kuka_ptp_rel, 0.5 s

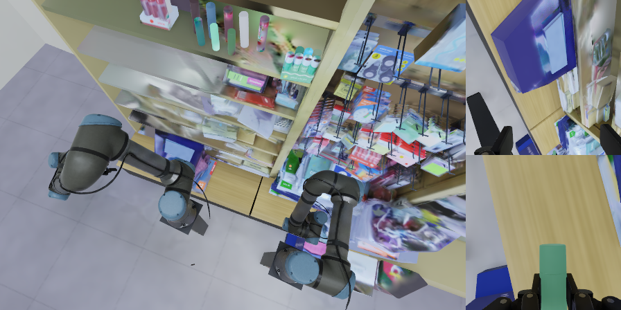R joints -86 -189 -112 34 101 -78, 328 -348 108, 4 21 -98, 99 -14 1, 27. L joints 16 -119 -109 -77 71 37, 100 740 586, 48 -42 -77, 81 -12 57, 88. Camera -68 -25 1875, 34 15 -93, 41 -91 0

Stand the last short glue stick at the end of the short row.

R: PTP_REL {A1 0.14, A2 1.57, A3 -1.36, A4 0.26, A5 0.81, A6 0.71}
R: GRIP(0.0)
L: GRIP(87.6)
